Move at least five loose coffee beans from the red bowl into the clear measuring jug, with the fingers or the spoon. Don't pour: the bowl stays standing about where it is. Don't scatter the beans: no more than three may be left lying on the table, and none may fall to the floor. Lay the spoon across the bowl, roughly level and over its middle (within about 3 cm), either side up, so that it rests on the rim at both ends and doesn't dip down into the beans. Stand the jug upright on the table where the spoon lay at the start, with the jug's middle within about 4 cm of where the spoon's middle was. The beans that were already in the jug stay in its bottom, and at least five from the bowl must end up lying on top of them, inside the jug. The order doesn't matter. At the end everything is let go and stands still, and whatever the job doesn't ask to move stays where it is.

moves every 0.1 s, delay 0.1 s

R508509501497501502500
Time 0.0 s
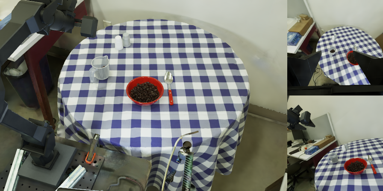C548 R443631449521564574596501472087

R516518502494503503500
R528531503490505505500
R535539505488506506500
R541546505486507508494
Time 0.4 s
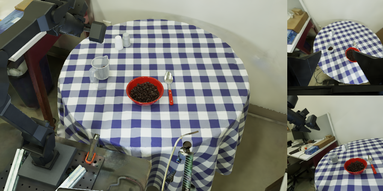C548 R453643450521574564594503466087

R542547506485507508494
R543548506485507509500
R543548506485507508500
R543548506485507508494
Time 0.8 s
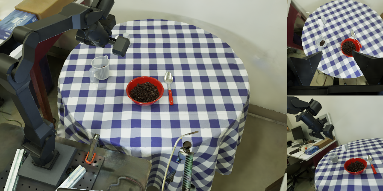C548 R470662453516588544589506456080

R544549505484508508500
R542548505485508508500
R541548505485507508500
R534550505485507508495
